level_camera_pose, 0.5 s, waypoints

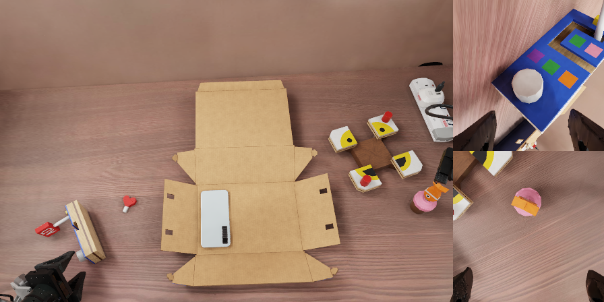R 450 681 298, 10 98 15, 89 -2 -45, 80. L -345 836 182, 26 57 78, -28 -72 63, 55. Camera 898, -1 87 49, 100 1 0
R613670325510598515589498455080 L414709296526557578472428563055

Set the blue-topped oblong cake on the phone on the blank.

R612671324508599514590499456080 L420716303529555579462431562054
